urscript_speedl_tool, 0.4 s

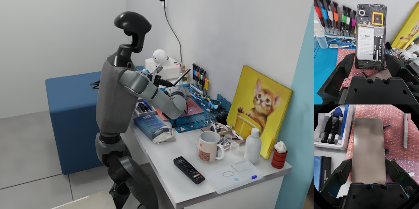R 70 720 1228, -30 79 53, 88 2 47, 76. L 77 640 1361, 97 24 -6, 4 -35 -93, 71. Camera 739, 0 49 87, 100 0 0

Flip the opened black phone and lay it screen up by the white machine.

speedl(in_tool([0.001, -0.001, 0.000, 0.00, 0.00, 0.00]), a=5) # right
rq_move(77) # right
speedl(in_tool([-0.001, 0.000, 0.000, 0.00, 0.00, -0.01]), a=5) # left
rq_move(90) # left
